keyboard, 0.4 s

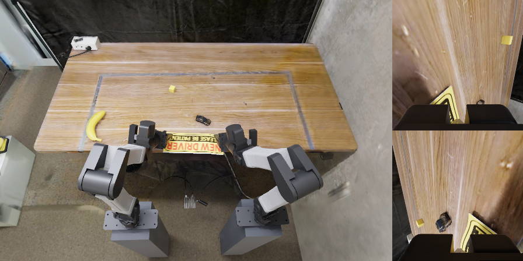R 102 914 536, -16 64 76, 9 77 -63, 0. L -98 920 542, 23 65 73, 17 -76 63, 0. Camera 965, 1 85 52, 100 -2 0

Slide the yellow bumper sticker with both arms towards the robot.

R> d1 s1 L> a1
